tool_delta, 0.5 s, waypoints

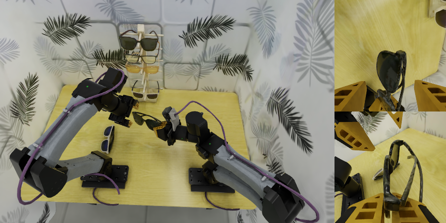R -46 694 340, -91 27 31, 39 34 85, 4. L -140 662 384, 34 92 20, 33 -32 89, 52. Camera 871, 0 86 52, 100 0 0

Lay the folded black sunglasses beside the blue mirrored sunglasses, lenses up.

R501501501500501580496 L505496514477477503530
